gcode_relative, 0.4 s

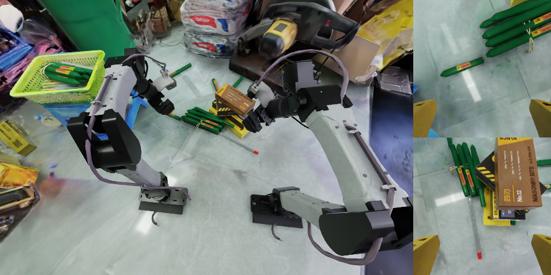R 276 -108 247, 41 47 -78, 79 -61 5, 93. L 348 259 195, 30 -21 -93, -68 -73 -6, 94. Camera -83 3 712, 47 9 -88, 10 -99 -5

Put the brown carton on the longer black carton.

M2
